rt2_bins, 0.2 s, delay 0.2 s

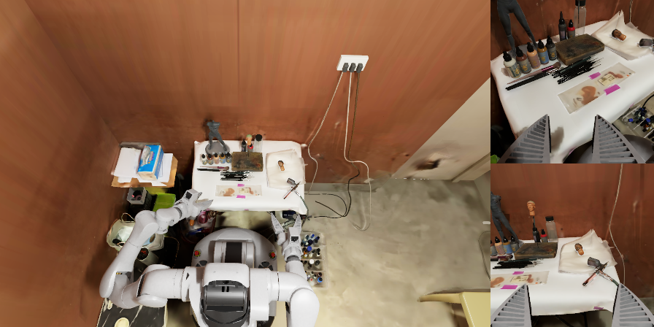R 355 -247 154, 93 3 -38, 1 -100 -5, 119. L 451 151 124, 61 -38 -69, -53 -85 -1, 63. Camera -115 -44 1391, 52 0 -85, 2 -100 2

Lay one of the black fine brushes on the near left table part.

0 128 128 128 128 128 128 3 149 115 119 148 142 98 179
